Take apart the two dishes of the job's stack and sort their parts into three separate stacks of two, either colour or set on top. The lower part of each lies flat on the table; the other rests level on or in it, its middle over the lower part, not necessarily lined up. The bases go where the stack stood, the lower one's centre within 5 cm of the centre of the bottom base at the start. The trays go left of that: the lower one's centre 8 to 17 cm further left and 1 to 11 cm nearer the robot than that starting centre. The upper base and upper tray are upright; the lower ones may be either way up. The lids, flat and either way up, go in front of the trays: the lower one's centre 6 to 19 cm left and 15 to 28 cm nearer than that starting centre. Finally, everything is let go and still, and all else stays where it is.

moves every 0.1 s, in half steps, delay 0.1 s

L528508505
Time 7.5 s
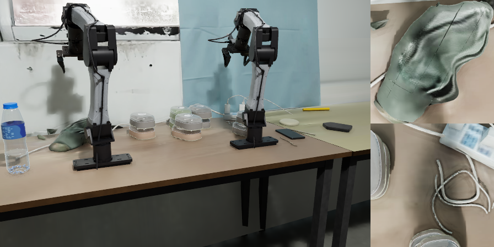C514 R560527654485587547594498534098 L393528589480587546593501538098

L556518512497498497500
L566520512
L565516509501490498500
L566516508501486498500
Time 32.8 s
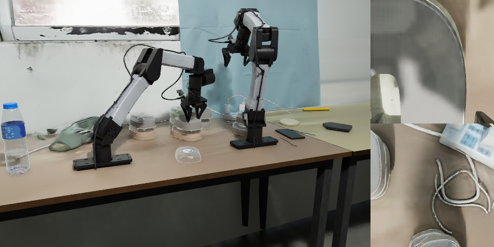C514 R560527654485587547594498534098 L510586616494599516583497555052

L498520499
L500516500
L500510500
L500508500
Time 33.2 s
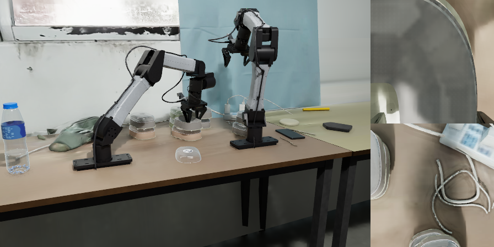C514 R560527654485587547594498534098 L510588616492599515584498555052

L500508500
L500508500
L498508499499502502495
L496508498498502504495
L496508498499500502492
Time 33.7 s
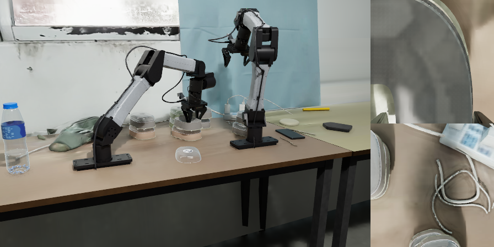C514 R560527654485587547594498534098 L510588616493599515584498555047

L496504498499500502492
L496500498499500502492
L498498499500500500492
L500498500500500500492
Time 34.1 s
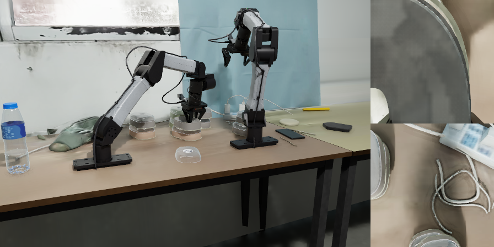C514 R560527654485587547594498534098 L510589616492599515584498554040

L498498499500500500495
L498498499500500500506
L499486502503500499500
L501474503504500495500
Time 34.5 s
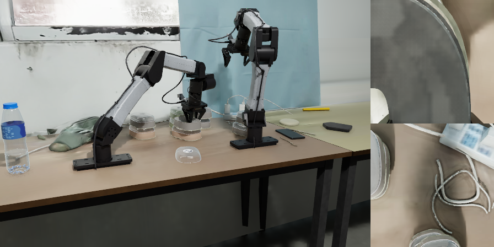C514 R560527654485587547594498534098 L510589616492599515584498554040

L504464506507500494500
L506452507508500490500
L508444507511500489500
L508434507512500487500
L508426507514500486500
L508418507515500485500
L506412507515500485500
L504412506515500485500
L492416484513502488500
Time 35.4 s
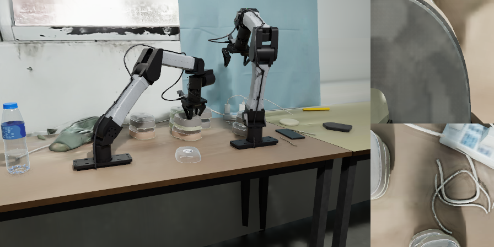C514 R560527654485587547594498534098 L510584616496598518584494554040

L478416463511506489500
L462426445510514491500
L460440440510522491500
L462452439507526492500
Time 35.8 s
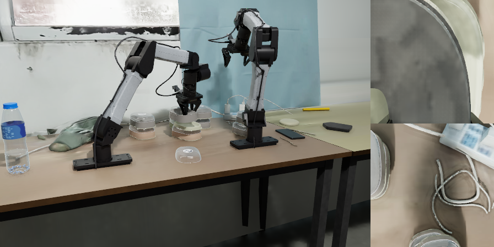C514 R560527654485587547594498534098 L503578609497598519586493551040

L461462437506532496500
L462466435506536496500
L470468442507534494500
L471470443507536494500
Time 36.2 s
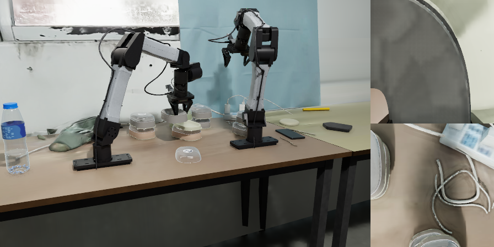C514 R560527654485587547594498534098 L495577598498598519593494537040

L467476439505540493500
L474480448504534495500
L475492451505534493500
L477508452507536494500
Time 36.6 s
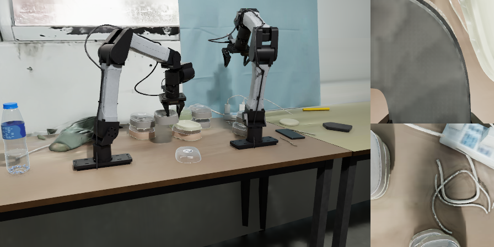C514 R560527654485587547594498534098 L488577590501598519597494522040

L475514451504534495500
L485528463504532495500
L495544476505530493500
L496546479503528497500
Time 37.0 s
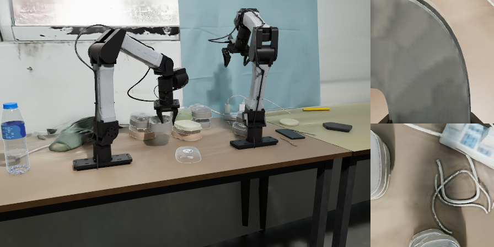C514 R560527654485587547594498534098 L483585584504598520600495507040

L500544485503520497500
L509534493505514493500
L510526496502508494500
L509522495499506497500
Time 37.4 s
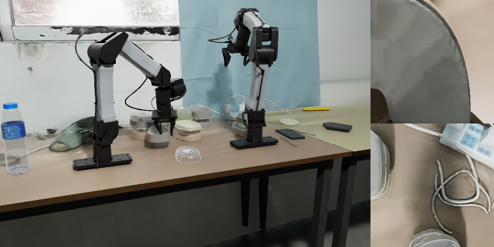C514 R560527654485587547594498534098 L482594582505598520600495499040

L510522497497504501500
L508522497
L510520497497504501500
L510512497
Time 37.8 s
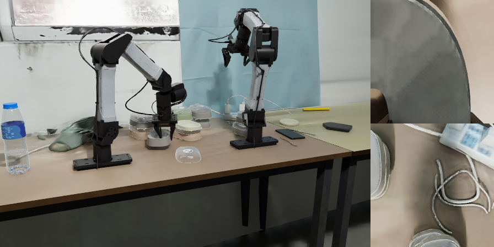C514 R560527654485587547594498534098 L482598582503598518600497499040

L509512499498502499500
L509512499498502499500
L509510499
L511508500
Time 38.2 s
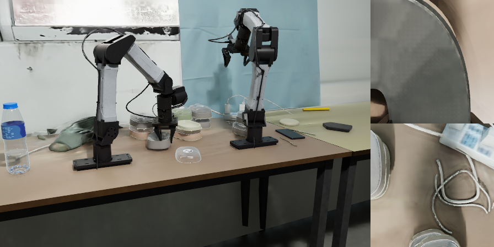C514 R560527654485587547594498534098 L482601581501599516600499498040

L511506500499502497500
L509504499
L509500499
L511496500
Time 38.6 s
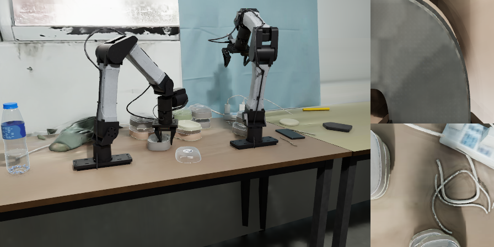C514 R560527654485587547594498534098 L482602581501599515600500498040

L511496500
L511496500
L511496500
L508496501
L506496500
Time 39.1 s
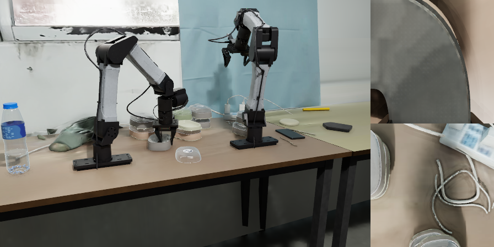C514 R560527654485587547594498534098 L483602581502599515600499498040

L504496502
L504496502
L503496503
L503496503
L501496503
L501496503
L503496503
L501496503
L501496503
L501496503
L501496503
R480516485498498499500 L501496503502500501514
R460534471496496500500 L501496503500500500511
